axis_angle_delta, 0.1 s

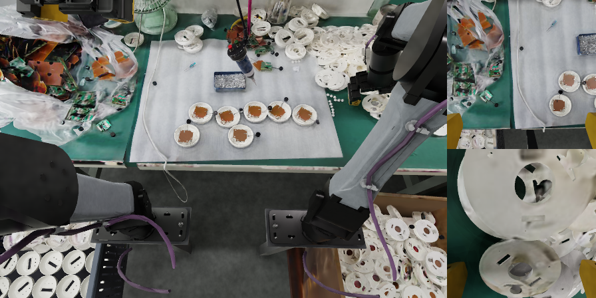R 346 -406 243, 0 -40 -92, -9 -91 40, 83. L 279 228 523, 48 -2 -88, -2 -100 1, 93. Camera -85 9 768, 45 1 -89, 2 -100 0

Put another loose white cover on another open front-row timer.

right position: -0.5 0.1 -0.5; rotation: 0.40 0.90 -0.18 0.8; gripper: 8.3
left position: 0.0 0.0 0.0
